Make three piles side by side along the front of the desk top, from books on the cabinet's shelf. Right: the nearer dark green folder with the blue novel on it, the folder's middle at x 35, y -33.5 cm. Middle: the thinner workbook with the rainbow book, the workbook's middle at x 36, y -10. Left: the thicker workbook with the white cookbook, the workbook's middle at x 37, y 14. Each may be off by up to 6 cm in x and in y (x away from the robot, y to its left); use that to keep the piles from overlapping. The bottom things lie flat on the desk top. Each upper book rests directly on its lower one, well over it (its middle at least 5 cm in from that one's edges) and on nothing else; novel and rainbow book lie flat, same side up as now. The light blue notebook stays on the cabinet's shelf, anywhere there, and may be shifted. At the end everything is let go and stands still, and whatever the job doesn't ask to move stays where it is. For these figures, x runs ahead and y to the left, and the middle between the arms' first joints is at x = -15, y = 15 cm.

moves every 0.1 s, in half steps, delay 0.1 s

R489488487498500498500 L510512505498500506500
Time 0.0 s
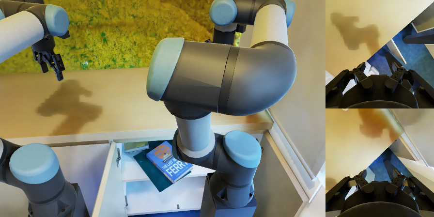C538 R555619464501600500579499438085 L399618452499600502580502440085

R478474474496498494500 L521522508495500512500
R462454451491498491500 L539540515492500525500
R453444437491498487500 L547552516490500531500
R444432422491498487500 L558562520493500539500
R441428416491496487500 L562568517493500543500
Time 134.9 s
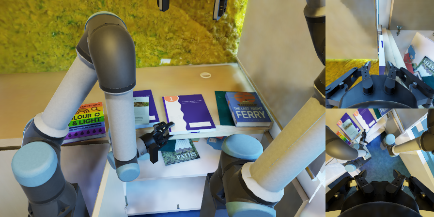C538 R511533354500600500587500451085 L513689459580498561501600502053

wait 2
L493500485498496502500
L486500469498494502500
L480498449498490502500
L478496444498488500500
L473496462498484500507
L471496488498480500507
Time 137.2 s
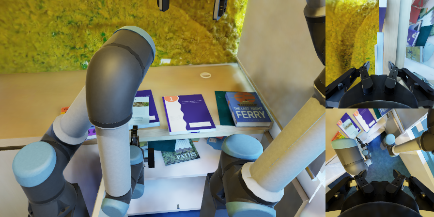C538 R511533354500600500587500451085 L470689453491499600500600501060

L436498479500458498500
L436500477500456498500
L436500475500456500500
L436500473498456500500
L438500471500458500500
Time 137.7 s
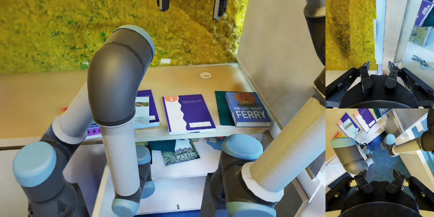C538 R511533354500600500587500451085 L455689448458500591500600500060

L441500468498460500500
L446500470500462500500
L456498475498470500500
L466498481500476500500
L483500489500488500500
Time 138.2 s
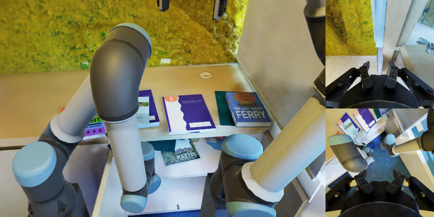C538 R511533354500600500587500451085 L442689442434500575499600500060

L496500496500494500500
hold
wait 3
L487500515
L474500530
L461498545
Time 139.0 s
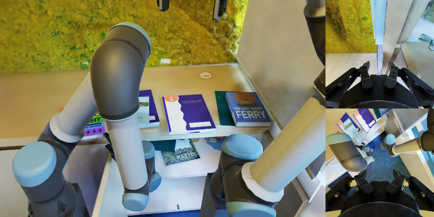C538 R511533354500600500587500451085 L439689443431500573499600500060

L460498547500500498500
L463498539
L470500530
L485500515
L493500509
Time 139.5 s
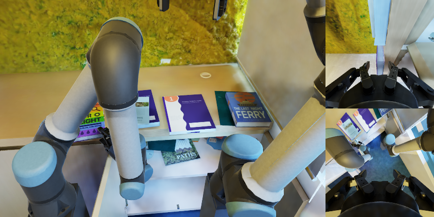C538 R511533354500600500587500451085 L432689451431500572500600500060

L498498500500500500460
L498498500500500500460
L498498500500500500460
L498500500500500500460
L500500500500500500472
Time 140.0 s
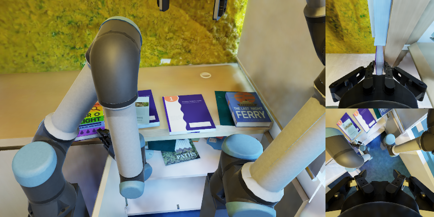C538 R511533354500600500587500451085 L431689452431500572500600500026

L500500500500500500476
L500500500500500500476
L500500500500500500476
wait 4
L500486498502500502490
L502472498
L504456496504502506490
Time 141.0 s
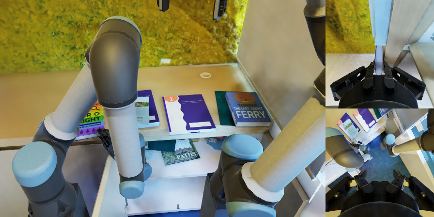C538 R511533354500600500587500451085 L431688452431500572500600500024

L506452496504504506490
L502466496504504506490
L500484498
L500498500
hold
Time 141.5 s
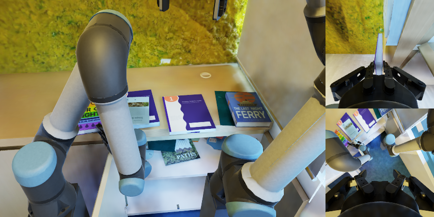C538 R511533354500600500587500451085 L432681451432496574497600503024

hold
hold
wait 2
L512492505500506500490
L525484510500514500490
L543474515500524500490
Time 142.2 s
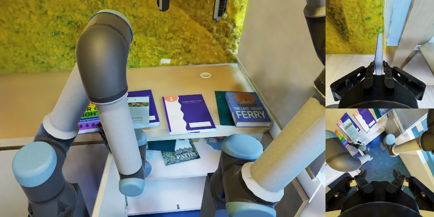C538 R511533354500600500587500451085 L433680452434496575497600503024

L552470518500530500490
L566468521500538500490
L574468522500542498490
L580476520498544498490
L580480520498544498490
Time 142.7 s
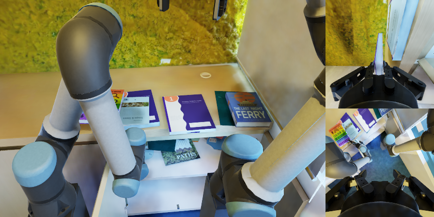C538 R511533354500600500587500451085 L447674456456496590497600504024

L580488518496544498490
L581492516496544498490
L581496512496544498490
L581498510496544498490
L579500506496544498490
